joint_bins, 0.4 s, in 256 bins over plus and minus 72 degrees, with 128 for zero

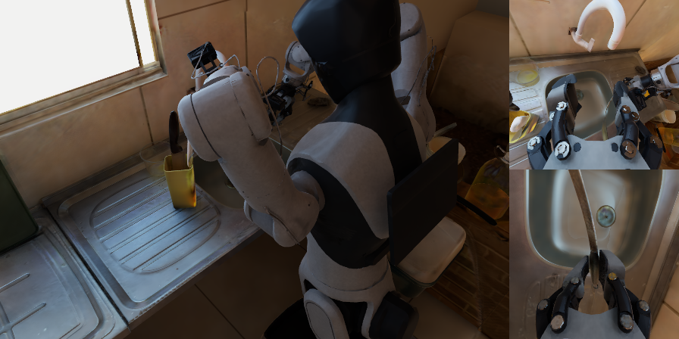R joints 65 -56 -67 -101 -18 -49 1, 423 -157 261, 7 48 -87, 97 19 18, 14. L joints -99 -62 60 -131 -94 9 5, 424 49 481, 78 -47 -41, -33 -87 37, 51. Camera -349 637 1000, 56 -51 -65, -68 -74 0

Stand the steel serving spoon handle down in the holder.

140 115 114 120 188 129 141 0 128 128 128 128 128 128 128 107
